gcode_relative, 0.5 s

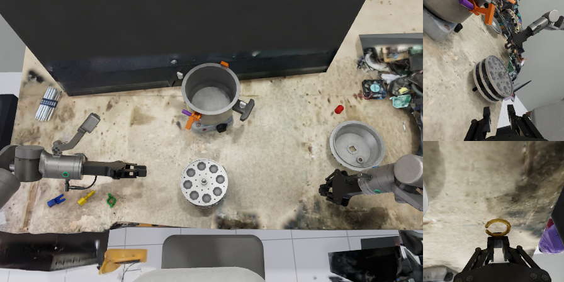R 295 -297 55, 5 38 -92, -100 9 -1, 13. L 336 177 108, 0 -97 -26, -50 -22 84, 26. Camera 146 0 849, 34 0 -94, 0 -100 0

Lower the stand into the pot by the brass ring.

T1 G91 G1 X70.6 Y35.9 Z40.0 A17.2 B-6.5 C-17.9 S0.0
T2 G91 G1 X0.0 Y0.0 Z0.0 A0.0 B0.0 C0.0 S25.8
